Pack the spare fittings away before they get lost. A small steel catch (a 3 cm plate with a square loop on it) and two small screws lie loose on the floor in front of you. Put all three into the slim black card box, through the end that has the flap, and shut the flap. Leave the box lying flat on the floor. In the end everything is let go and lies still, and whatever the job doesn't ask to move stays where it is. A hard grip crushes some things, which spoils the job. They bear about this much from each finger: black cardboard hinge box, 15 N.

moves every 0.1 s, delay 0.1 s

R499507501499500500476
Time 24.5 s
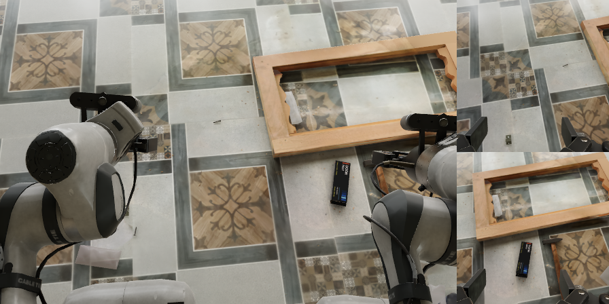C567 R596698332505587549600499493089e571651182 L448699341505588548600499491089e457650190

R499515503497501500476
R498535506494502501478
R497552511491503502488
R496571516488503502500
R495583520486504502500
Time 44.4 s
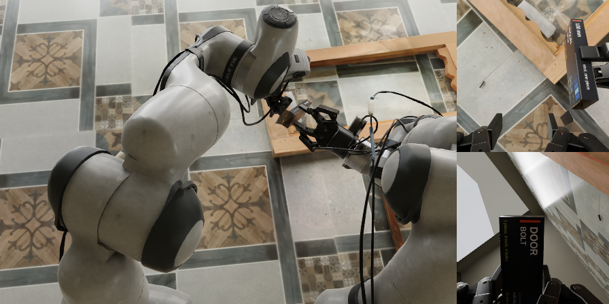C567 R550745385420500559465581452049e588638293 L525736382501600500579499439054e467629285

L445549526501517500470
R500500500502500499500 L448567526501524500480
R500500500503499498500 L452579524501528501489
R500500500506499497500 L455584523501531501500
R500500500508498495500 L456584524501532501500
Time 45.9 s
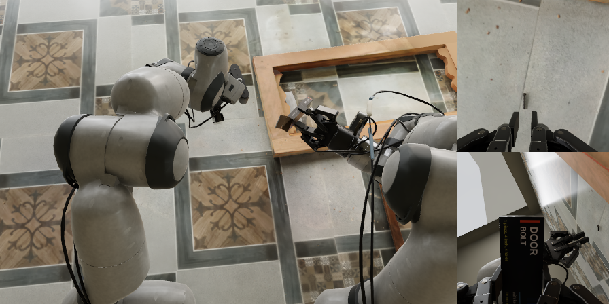C567 R550745384417501556477591465049e588638293 L492785401501600499528498404020e459647312

R500502503505499501500 L496499501
R500502503504499501500 L497500501
R500502503504499501500 L497500500
R500503503503499501500 L498500500
R500503502
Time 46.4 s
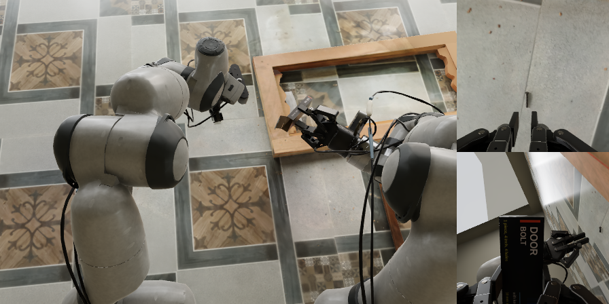C567 R550745384417499556478592468049e588639294 L492785402500600500527500404020e459647312

R500502501
hold
hold
R501498500
R501498500
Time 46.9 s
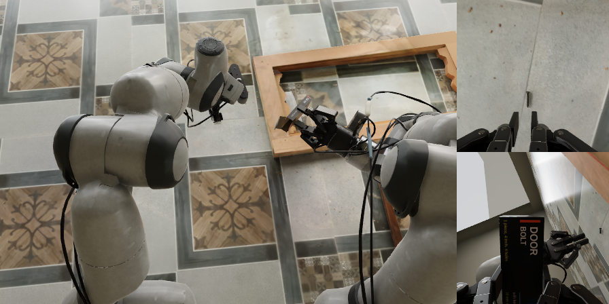C567 R550746385417498555478593470049e589640296 L491785402500600500527500404020e459647312

R501498499
R501498499
R501498499
R500498499
R500498499
R499498499
R499498499
R499498499
R499498499
R499498499
R499499499
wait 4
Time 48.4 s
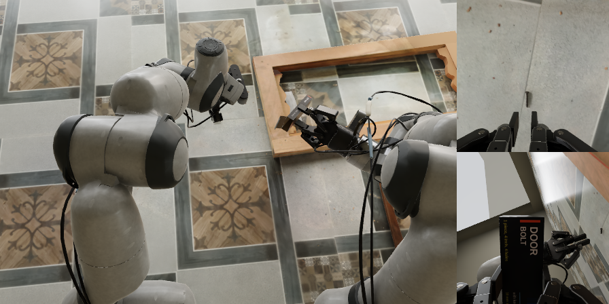C567 R550745385417498555478593470049e589640295 L491785402500600500527500404020e459647313

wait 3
L499506499
L499512499
L499521500
L500529501500501500500
L501530502
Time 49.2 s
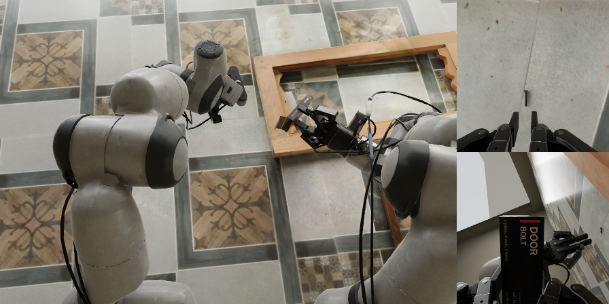C567 R550745384417498555477593470049e589640295 L490787401500600500527500404020e458648313

L503528503
L503521504
L503515505
L503510506
L502509507
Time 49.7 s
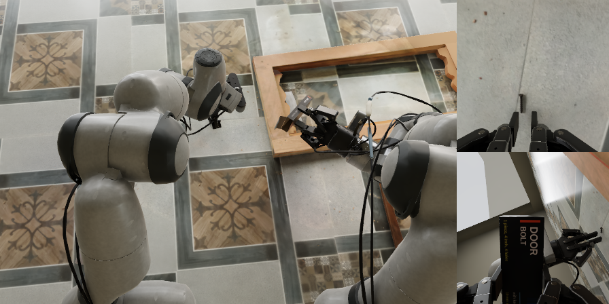C567 R550745384417498555477592470049e589640295 L490793400500600500526499403020e459651316

L502508507
L502508507
L503508507
L503507507
L503507506
L502505505
L501503504
L500501502
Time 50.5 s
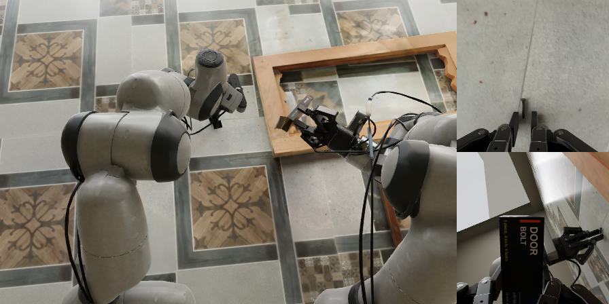C567 R550745384417498555477593469049e589640295 L491796401500600500526500404020e459653317

L500499501
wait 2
L500499498
L500499498
L500499498
L500499498
L500499498
L500499498
L500499498
L500499498
L500499498
L500499498
L499499498
L498499498
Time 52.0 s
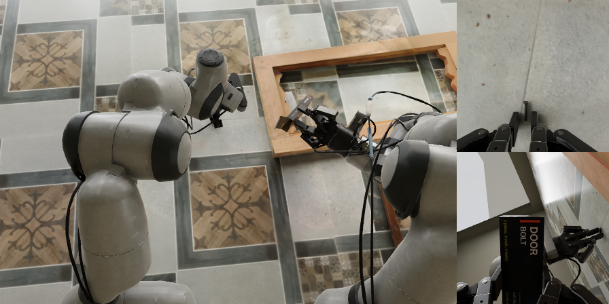C567 R550745384417498555478593469049e589640295 L491796402500600500526500404020e459653317

L498499498
L498499498
L498500498
L498501498
L498501498500500500480
L498501498500500500480
L498501499500500500483
L499501499500500500493
hold
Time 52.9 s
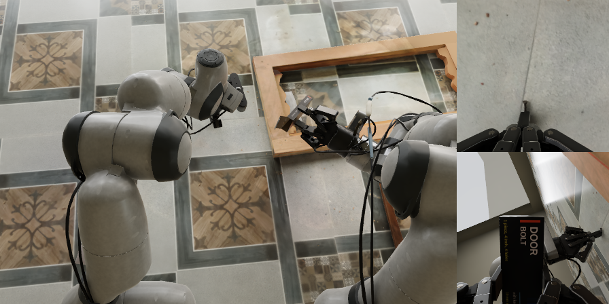C567 R550745384417498555477593469049e589640295 L491796402500600500526500404002e459653317

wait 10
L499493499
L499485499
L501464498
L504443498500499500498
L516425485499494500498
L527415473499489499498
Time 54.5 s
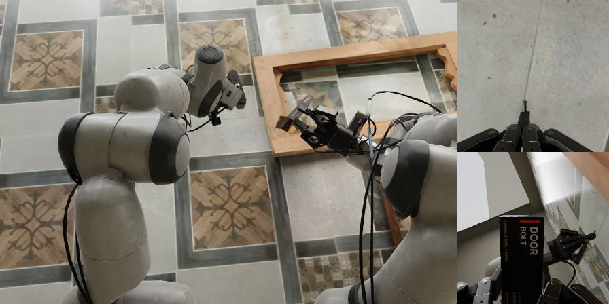C567 R550745384417498555477593469049e589640295 L490786402499600501528501404002e460647312

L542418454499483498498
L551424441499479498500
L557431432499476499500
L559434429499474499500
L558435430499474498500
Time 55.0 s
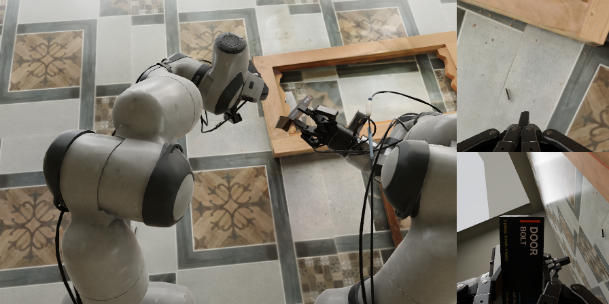C567 R550745384417498555477593469049e589640295 L507761384499600501551501414000e463633292

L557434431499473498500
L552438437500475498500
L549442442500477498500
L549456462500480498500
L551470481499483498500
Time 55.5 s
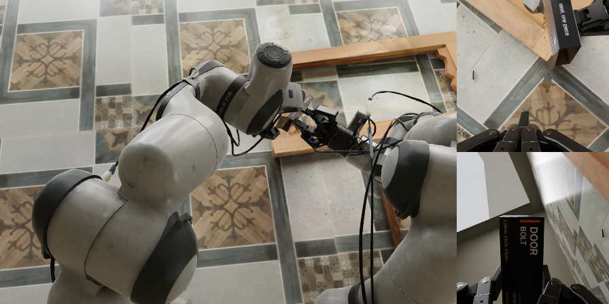C567 R550745384417498555477593469049e589640295 L523742364498600501572502431000e466625273

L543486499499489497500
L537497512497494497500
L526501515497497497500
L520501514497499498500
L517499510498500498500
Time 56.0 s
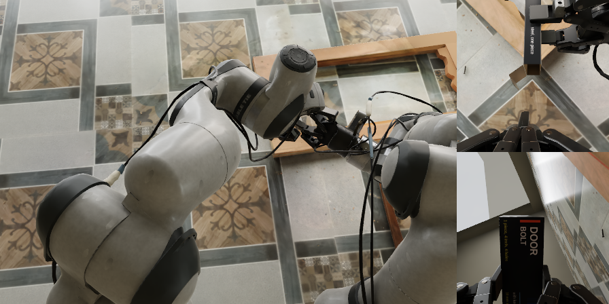C567 R550745384417498555477593469049e589640295 L532738361499600502580502440000e467624271

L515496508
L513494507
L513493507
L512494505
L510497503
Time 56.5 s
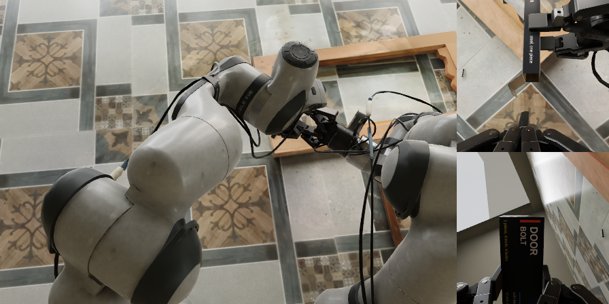C567 R550745384417498555477593469049e589640295 L535738363500600501580501440000e468625274

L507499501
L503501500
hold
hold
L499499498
